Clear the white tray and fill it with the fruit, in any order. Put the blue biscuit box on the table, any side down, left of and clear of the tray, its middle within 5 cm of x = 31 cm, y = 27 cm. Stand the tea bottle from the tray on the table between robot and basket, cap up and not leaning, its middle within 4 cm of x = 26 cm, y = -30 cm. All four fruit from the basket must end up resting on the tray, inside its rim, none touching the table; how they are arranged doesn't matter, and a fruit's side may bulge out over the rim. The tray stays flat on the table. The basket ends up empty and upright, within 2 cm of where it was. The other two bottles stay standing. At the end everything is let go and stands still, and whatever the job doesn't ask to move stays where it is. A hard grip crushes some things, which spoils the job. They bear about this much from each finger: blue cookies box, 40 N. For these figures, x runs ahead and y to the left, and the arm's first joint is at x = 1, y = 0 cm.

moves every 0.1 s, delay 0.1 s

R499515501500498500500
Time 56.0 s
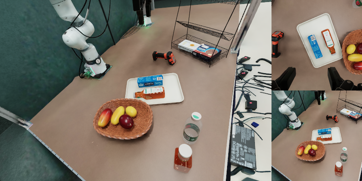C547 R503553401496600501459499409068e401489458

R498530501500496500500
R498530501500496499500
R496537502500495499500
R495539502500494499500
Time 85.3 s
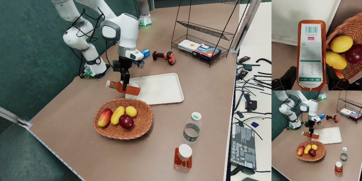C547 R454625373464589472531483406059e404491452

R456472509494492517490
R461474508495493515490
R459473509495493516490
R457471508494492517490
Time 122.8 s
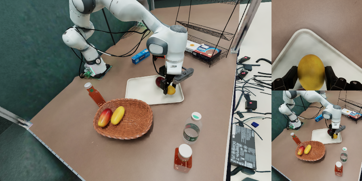C547 R524651373489599495418488443054e444523435

R510514497
R509511497
R509509497
R509507497
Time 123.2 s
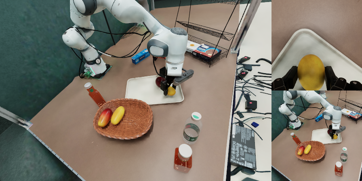C547 R524653373489599495418488443054e445525434

R509507497
R509507497
R508507497
R505506497
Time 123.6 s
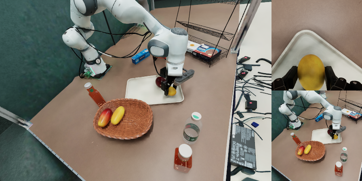C547 R526654373490599494419488443054e446525434

R502503497
R500500498
R499498499
R499497500
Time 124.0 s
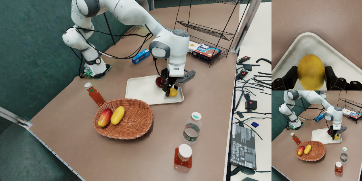C547 R527655372490599493419487443054e447527435

R499498501
R498498502
R498499502
R498499502
R498499502
R498499502
R498499502
R498498502501500500515
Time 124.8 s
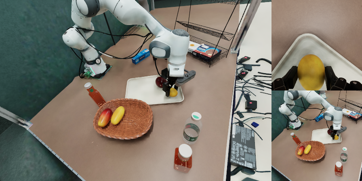C547 R527655372490599492419487443054e447527435

R498498502501500500515
R498498502501500500515
R498498502501500500512
R497489504
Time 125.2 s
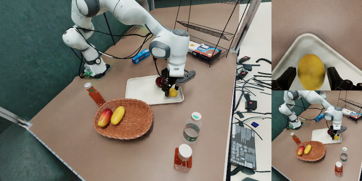C547 R527655372490599492419487443068e447527435

R497480506
R499466505501502500500
R500455504501503500500
R487460500500508500500
